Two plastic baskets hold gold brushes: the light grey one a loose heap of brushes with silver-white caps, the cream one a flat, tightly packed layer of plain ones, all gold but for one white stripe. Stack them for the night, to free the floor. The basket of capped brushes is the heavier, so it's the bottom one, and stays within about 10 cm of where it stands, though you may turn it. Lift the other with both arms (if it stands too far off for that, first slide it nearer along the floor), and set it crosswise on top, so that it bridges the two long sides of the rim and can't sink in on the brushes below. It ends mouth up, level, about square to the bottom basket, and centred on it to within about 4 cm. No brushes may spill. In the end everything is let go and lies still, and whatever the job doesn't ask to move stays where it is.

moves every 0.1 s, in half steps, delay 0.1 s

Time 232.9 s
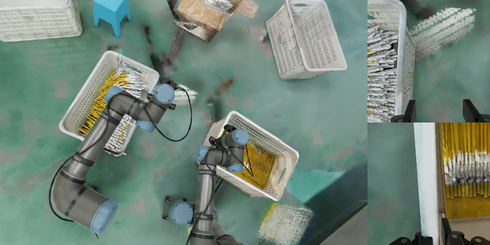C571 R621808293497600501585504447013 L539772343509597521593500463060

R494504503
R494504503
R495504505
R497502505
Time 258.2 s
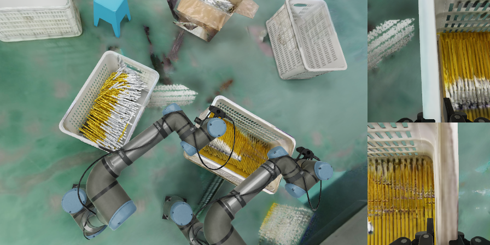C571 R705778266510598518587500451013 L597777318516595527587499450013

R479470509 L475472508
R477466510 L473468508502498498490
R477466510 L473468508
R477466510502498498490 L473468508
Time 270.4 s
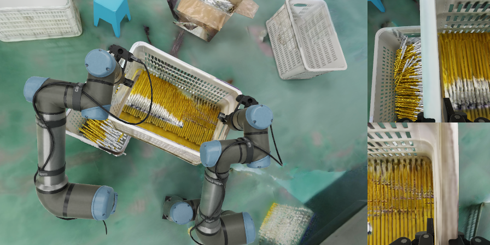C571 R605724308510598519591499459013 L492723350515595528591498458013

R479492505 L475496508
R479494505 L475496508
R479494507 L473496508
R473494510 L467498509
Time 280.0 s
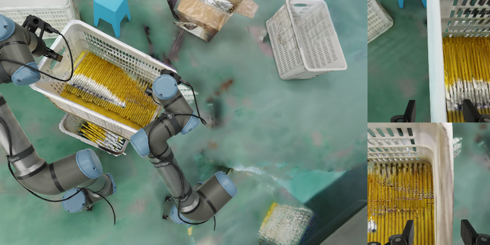C571 R535734334510597522591500458060 L423734378515594530591499458060

R495476493503500495500 L497474492504500497500
R495474493503500495500 L497474492
R493478495505500495500 L497476492502500498500
R495476495 L497472492502500498500
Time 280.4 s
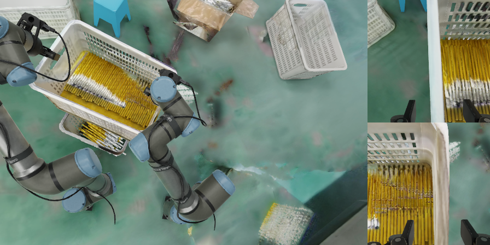C571 R535729332512596525591500458060 L422729376516593532591499458060

R495476493504500497500 L495474493
R495474493504500497500 L497474492502502498500
R493478493503500495500 L497474492504502497500
R495474495504500497500 L497474492
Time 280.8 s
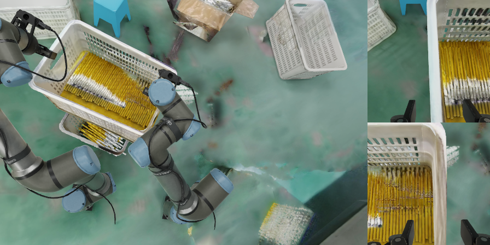C571 R534723330513595528591500458060 L421723375517593534591499458060

R493476495504500497500 L495474493502500498500
R496488499 L497486496
hold
R499506504 L500506502
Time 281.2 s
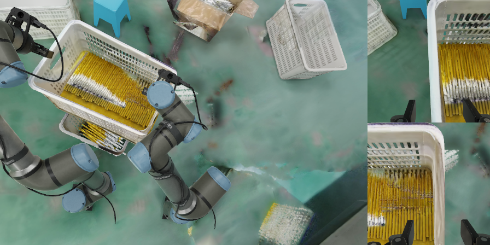C571 R533719329514594531591500458060 L421718373518592535591499458060

R498506502
R498506502
R500506502 L502504502
R499504504 L502504502
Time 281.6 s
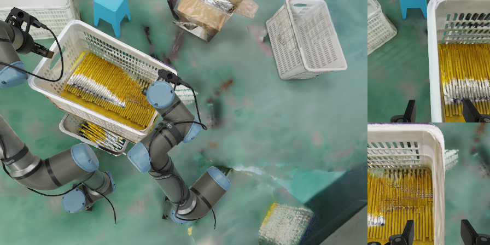C571 R533719329514594530591500458060 L420719374518592535591499458060

R499504504
R499506504
R499506504
R500506502
R500506502
R500506502
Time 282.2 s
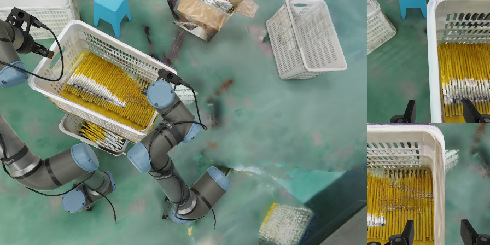C571 R533719329514594530591500458060 L421719374518592535590499457060

R499504504
R499504504
R499506504
R499506504
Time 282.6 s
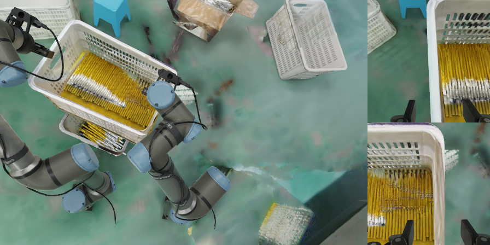C571 R533719329514594531591500458060 L421719374518592535590499457060

R499506504
R501506504
R500506502
R500506502
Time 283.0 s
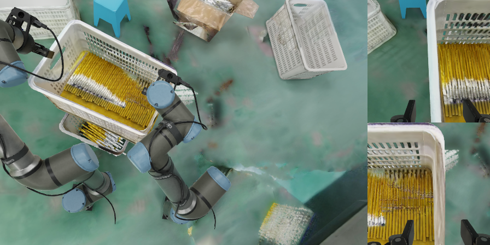C571 R533719329514594530591500458060 L421719374518592535590499457060

R500504502
R500504502
R498506502
R498506502
R498506502
R500504502
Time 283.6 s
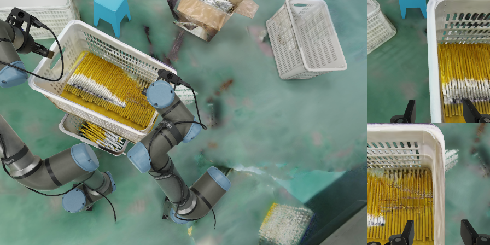C571 R533719329514594530591500458060 L421719374518592535590498457060

R500504502
hold
hold
hold
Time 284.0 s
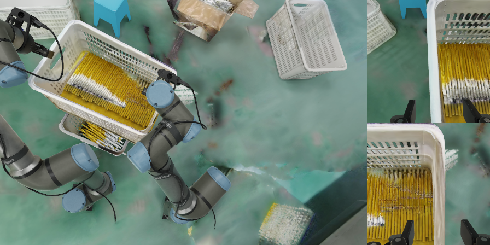C571 R533719329514594530591500458060 L421719374518592535590498457060

hold
hold
hold
hold
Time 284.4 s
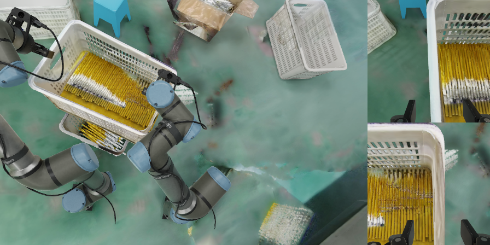C571 R533720329514594530591500458060 L421719374518592535590498457060

done
